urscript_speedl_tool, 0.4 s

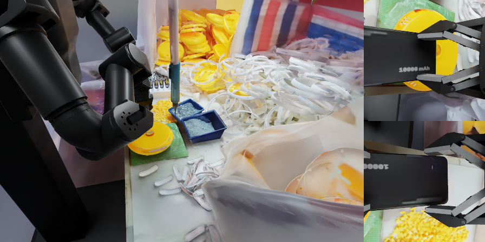R -175 485 742, -15 88 44, 95 0 32, 53. L -207 498 834, 22 75 -63, -94 0 -33, 76. Camera 613, 0 59 81, 100 1 0

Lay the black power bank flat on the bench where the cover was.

speedl(in_tool([-0.111, -0.004, -0.049, -0.11, -0.01, 0.19]), a=5) # right
rq_move(170) # right
speedl(in_tool([-0.003, 0.001, 0.000, 0.00, -0.01, 0.00]), a=5) # left
rq_move(106) # left
